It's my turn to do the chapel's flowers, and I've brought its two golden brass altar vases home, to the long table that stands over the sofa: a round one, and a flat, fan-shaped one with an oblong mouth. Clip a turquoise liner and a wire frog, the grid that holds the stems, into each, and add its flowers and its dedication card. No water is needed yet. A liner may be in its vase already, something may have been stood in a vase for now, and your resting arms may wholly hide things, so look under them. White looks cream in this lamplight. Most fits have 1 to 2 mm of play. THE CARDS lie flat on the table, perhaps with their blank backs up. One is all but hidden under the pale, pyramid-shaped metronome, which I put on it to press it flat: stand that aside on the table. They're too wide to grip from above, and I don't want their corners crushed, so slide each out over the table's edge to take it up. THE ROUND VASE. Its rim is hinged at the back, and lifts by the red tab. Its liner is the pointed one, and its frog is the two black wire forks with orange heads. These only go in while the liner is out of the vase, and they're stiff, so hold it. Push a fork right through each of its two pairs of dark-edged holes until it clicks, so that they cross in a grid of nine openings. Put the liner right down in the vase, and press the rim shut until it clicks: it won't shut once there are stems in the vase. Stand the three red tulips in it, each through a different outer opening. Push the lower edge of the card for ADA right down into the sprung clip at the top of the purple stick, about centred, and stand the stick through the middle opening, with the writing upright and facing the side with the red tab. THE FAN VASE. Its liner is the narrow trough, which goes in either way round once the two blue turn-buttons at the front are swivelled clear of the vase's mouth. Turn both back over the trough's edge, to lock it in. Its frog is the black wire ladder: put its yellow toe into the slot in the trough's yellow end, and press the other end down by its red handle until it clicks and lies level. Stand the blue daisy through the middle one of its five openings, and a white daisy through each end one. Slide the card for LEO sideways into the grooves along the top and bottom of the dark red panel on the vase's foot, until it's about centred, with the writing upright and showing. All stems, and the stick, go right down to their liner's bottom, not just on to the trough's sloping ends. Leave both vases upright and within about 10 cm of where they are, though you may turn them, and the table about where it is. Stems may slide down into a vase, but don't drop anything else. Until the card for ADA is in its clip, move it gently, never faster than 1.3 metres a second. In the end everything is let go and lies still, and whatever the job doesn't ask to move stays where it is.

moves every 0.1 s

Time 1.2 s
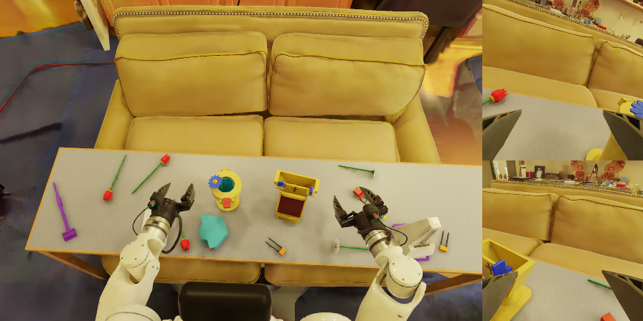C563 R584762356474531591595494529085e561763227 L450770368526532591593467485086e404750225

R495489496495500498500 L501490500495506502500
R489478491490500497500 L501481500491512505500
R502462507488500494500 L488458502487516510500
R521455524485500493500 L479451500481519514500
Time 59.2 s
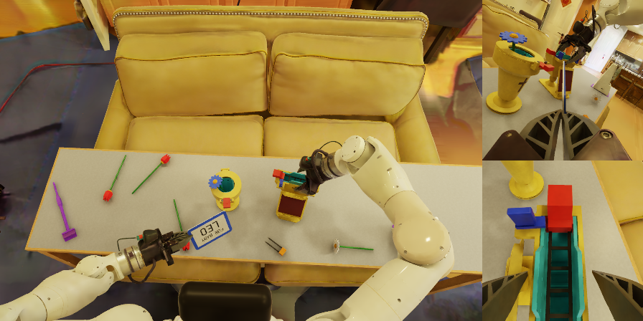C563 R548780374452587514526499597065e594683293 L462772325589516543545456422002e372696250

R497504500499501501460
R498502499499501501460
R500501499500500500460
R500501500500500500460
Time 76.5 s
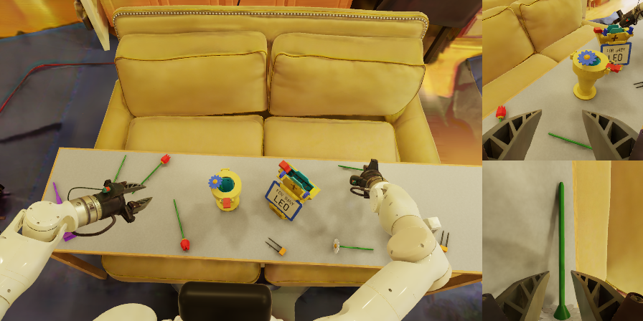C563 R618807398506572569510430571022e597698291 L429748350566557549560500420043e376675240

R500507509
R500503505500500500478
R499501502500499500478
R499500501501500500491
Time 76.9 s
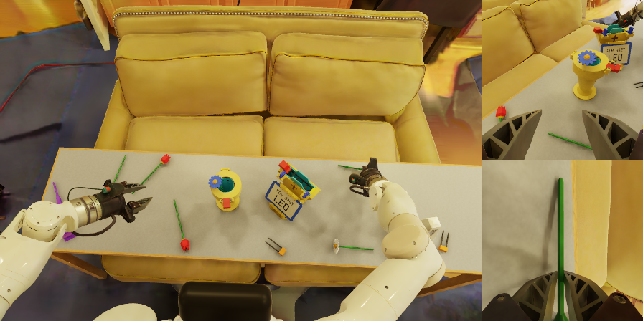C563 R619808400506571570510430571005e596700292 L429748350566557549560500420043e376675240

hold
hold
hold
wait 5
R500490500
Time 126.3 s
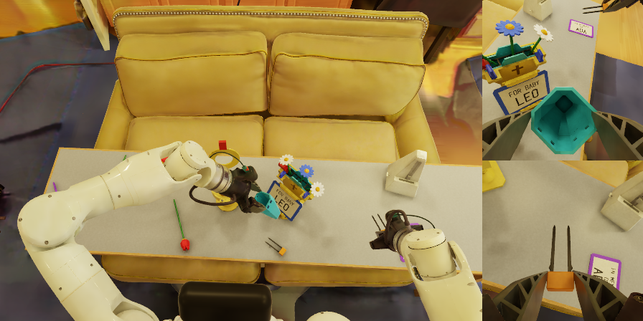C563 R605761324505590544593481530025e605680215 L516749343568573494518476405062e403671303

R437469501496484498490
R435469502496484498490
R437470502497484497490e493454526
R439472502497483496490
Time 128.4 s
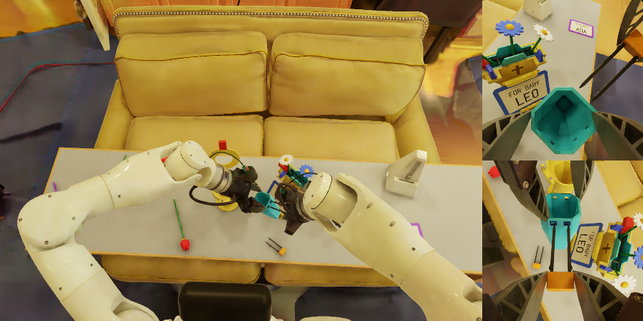C563 R534736332482595526546485588025e585639250 L516749343568573494518476405062e403671303

R496503502
R495503503
R495503503e488492502
R490506506e484490509
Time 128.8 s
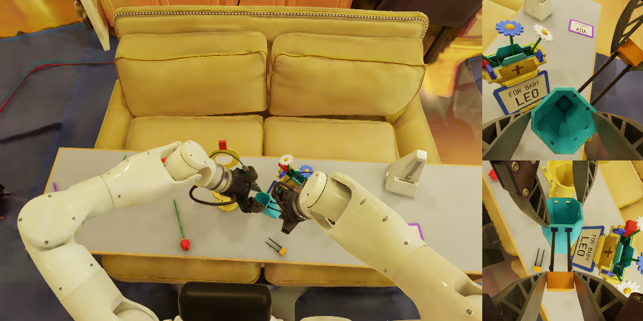C563 R531738333482595525546485588025e582637252 L516749343568573494518476405062e403671303

R486510510
R482511511
R482511511
R489506507
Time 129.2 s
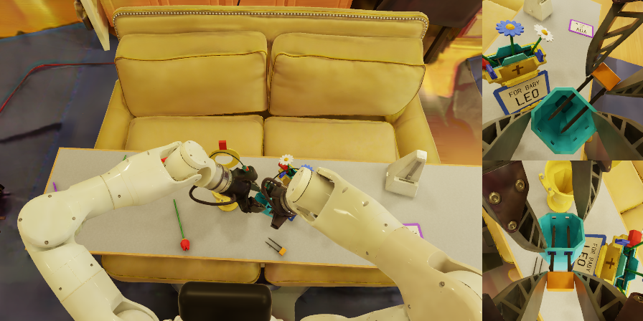C563 R525742337482595525546485588025e577635260 L516749344568573494518476405062e403671303

R496502502
hold
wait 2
R498501501
R497502502
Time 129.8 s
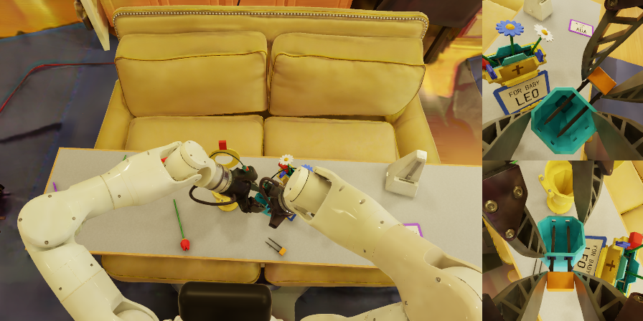C563 R525743338482595526546485588025e576635261 L516749343568573494518476405062e403671303

R496502503
R495502503
R495503503
R495503503
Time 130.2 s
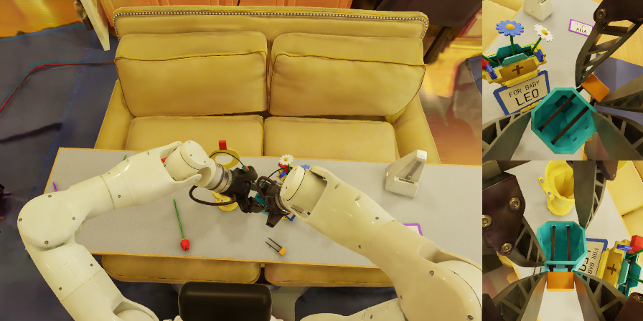C563 R523744339482595525546485588025e575635263 L516749344568573494518476405062e403671303

R496502504
R496502503
R497501502
hold
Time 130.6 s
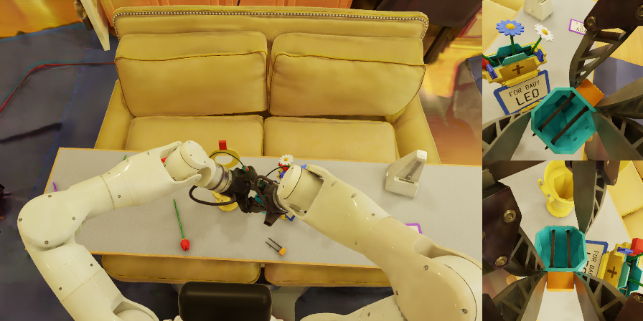C563 R522745340482595525546485588025e574635265 L516749344568573494518476405062e403671303

hold
hold
R500500501500501500514
R500500501500501500509
R500500500500500500506
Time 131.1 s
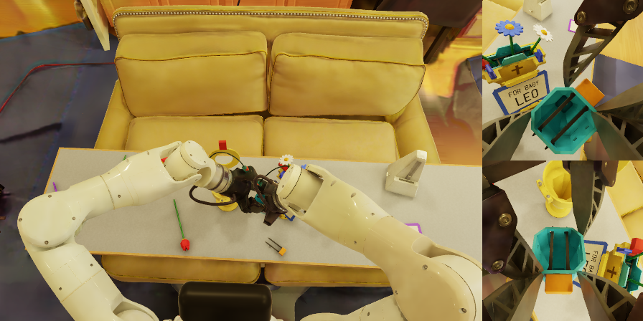C563 R522745340482595526547485587033e574635265 L516748343568573494518475405062e403671303

hold
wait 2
R504494496
R509487493
R516504488500496510500
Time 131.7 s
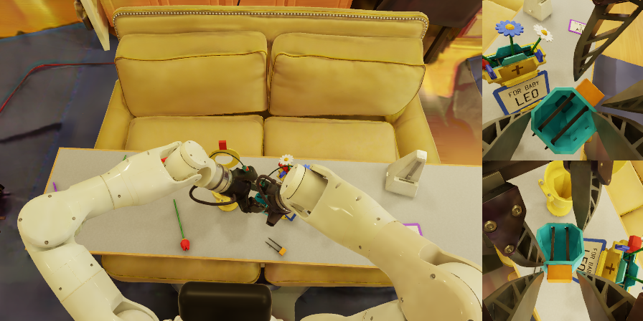C563 R524742339479594526545485588033e578637261 L516748343568573494518476405062e403671303

R520526483500492520500
R521551477498496522511
R517561478500501521511
R515566476500505517506e545558486
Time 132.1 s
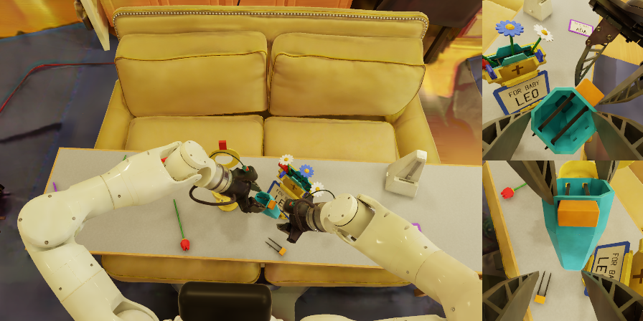C563 R531761332452583528543494590043e600656255 L516748343568573494518476405062e403671303

R514566475500508513500e534552488
R512564476501509510500
R513565475500511507500
R513562474498511504500
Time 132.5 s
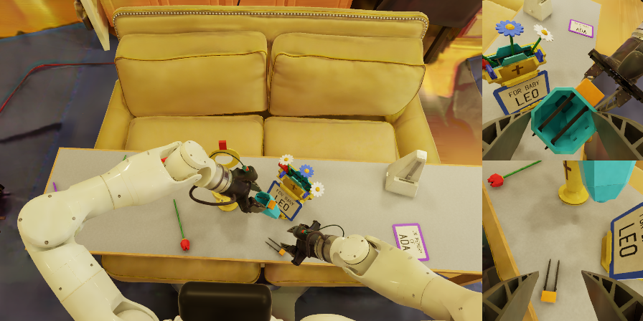C563 R535784325446575537553496585043e609672252 L516748343568573494518476405062e403671303

R513558475498510502500
R511544482499508500500 L488505497503508499490
R508532485499507500500 L477509494507516498490
R504516494500504500500 L456517491509520497490
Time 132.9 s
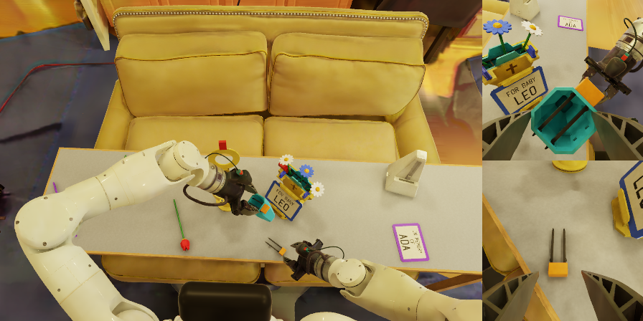C563 R539802318450575543563498578043e612684251 L512750342568572490505481402062e401672302

R502507496 L441523486510523497490
L433527484509522497490
L435526484508522497490e475525480
L439524486508522497490e480525484
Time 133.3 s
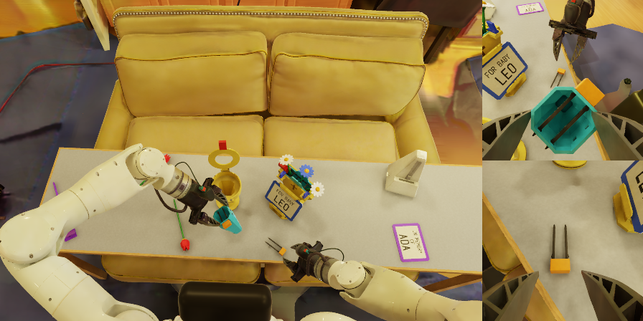C563 R539803317450575543564498577043e613685250 L486760336566572476469497405062e391679294

L445521488509522496490
L461514493508517497490
L475510496506513498490
L489504499503507499490
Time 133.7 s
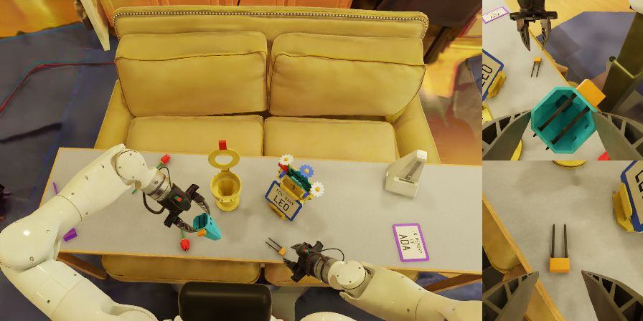C563 R539803317450575543564498577043e613685250 L468766332561572466443510418062e387684292

L497501501
hold
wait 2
R495506504
R491512507
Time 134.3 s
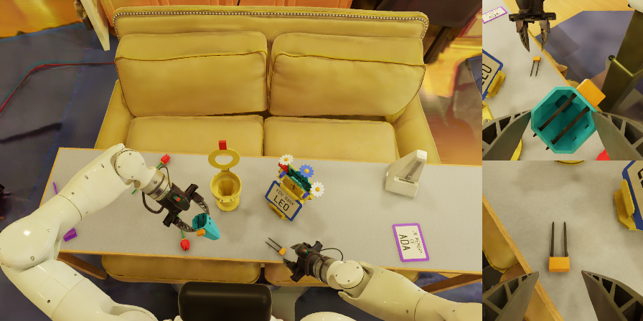C563 R539805317451576543564498577043e613688250 L468766333561572466443510419062e387685292

R488513509
R489513510
R491509508
R494505507
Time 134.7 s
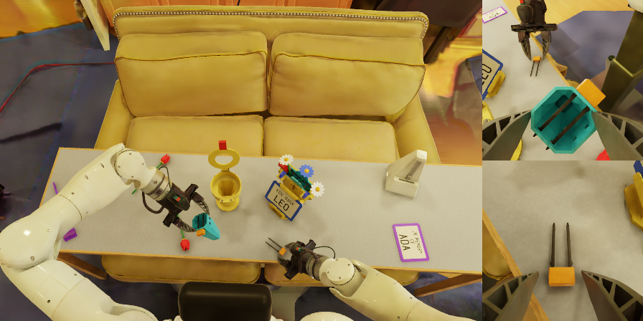C563 R535811320450576543564498577043e613703244 L468766333561572466443510419062e387685292

R497501505500500500460
R499499503500500500460
R499498502500500500471
R499499501500500500476
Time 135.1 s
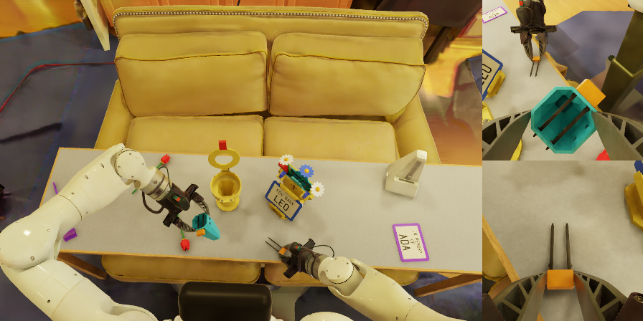C563 R535811321451576543564498577024e613705243 L468766333561572466443510419062e387685292

R499498501500499500476
R499498501500499501476
R499499502
hold
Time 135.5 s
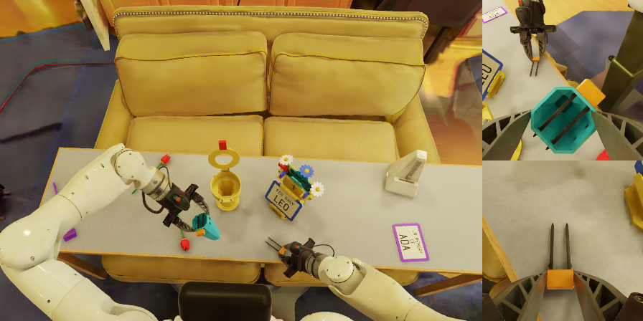C563 R535811321450576542564499577024e613705243 L468766333561572466443510419062e387685292

hold
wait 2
R500490500
R500480500
R495458504
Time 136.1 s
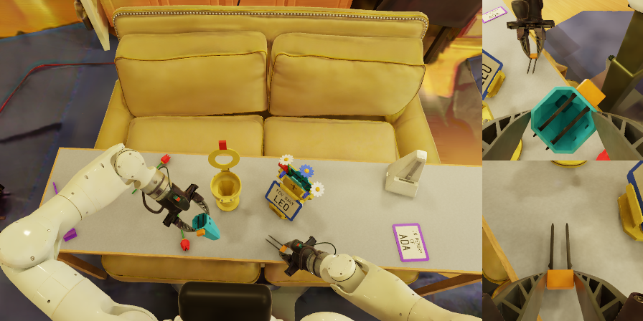C563 R535805322450576542564500577024e613697246 L468766333561572466443510419062e387685292

R490441507
R483433516505495497490
R481436520507491495490
R474439524508488494490
